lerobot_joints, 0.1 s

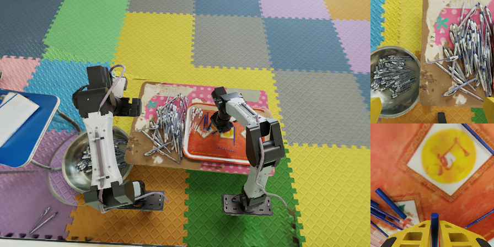R joints 19 109 78 -59 0 74, 327 -115 61, 0 1 -100, -82 -57 -1, 6. L joints 13 76 98 -84 7 12, 273 274 317, 48 -1 -88, -1 -100 1, 94. Camera -132 35 984, 46 1 -89, 4 -100 1
{"right_j1.pos": 18.9, "right_j2.pos": 108.8, "right_j3.pos": 77.9, "right_j4.pos": -59.1, "right_j5.pos": 0.1, "right_j6.pos": 74.3, "right_grip.pos": 6, "left_j1.pos": 13.4, "left_j2.pos": 76.4, "left_j3.pos": 97.8, "left_j4.pos": -83.6, "left_j5.pos": 7.5, "left_j6.pos": 12.4, "left_grip.pos": 100}

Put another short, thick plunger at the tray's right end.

{"right_j1.pos": 18.4, "right_j2.pos": 108.6, "right_j3.pos": 77.6, "right_j4.pos": -59.1, "right_j5.pos": 0.2, "right_j6.pos": 73.3, "right_grip.pos": 0, "left_j1.pos": 13.4, "left_j2.pos": 76.4, "left_j3.pos": 97.8, "left_j4.pos": -83.6, "left_j5.pos": 7.5, "left_j6.pos": 12.4, "left_grip.pos": 100}
